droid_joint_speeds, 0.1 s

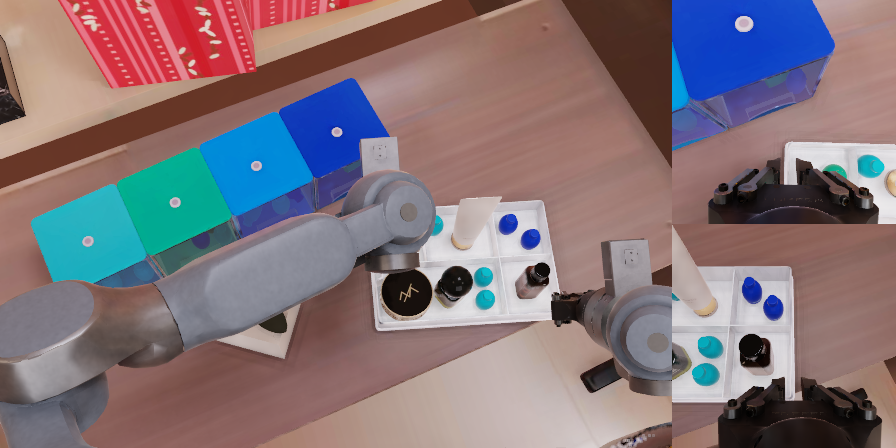R joints -78 31 3 127 95 -22 65, 288 -281 37, 36 -8 -93, -23 -97 0, 17. L joints -3 -74 65 -88 -126 20 -68, 470 -63 40, 31 -8 -95, -23 -97 0, 17. Camera 114 98 1044, 34 -11 -93, -29 -96 0

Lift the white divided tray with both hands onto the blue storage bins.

[0.02, 0.03, -0.03, -0.06, -0.04, 0.00, -0.04, 0.84, 0.02, -0.01, 0.02, 0.06, 0.04, 0.00, 0.05, 0.84]
